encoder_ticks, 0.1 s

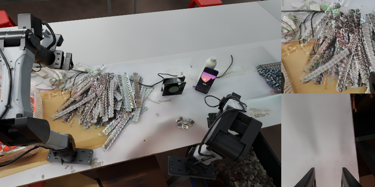R joints -30 81 42 -49 1 53, 183 -389 37, 2 -3 -100, -99 -11 -1, 31. L joints 12 77 99 -83 6 11, 280 321 323, 49 0 -87, 0 -100 0, 98. Camera -192 -39 842, 57 3 -82, 8 -100 3
1702,2971,2521,1494,2059,2650,31,2189,2929,3179,1102,2118,2171,98

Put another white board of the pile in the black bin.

1827,2968,2551,1455,2076,2853,32,2189,2929,3179,1102,2118,2171,98
